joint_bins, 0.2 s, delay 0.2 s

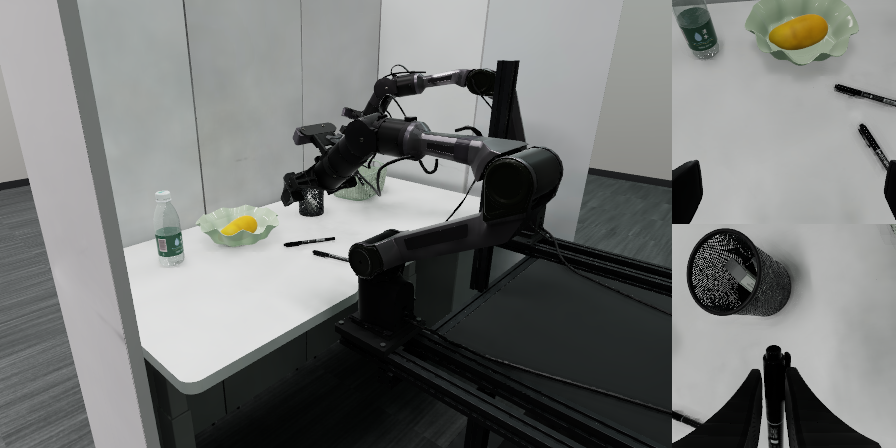R joints 19 110 -95 4 52 34, 455 -130 190, 41 22 -89, -23 -91 -34, 11. L joints -1 28 -26 -7 39 11, 197 282 224, 77 -9 -63, -12 -99 0, 99. Camera -427 862 490, 64 -68 -36, -73 -69 0

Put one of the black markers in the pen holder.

131 136 124 121 83 98 0 128 128 128 128 128 128 255
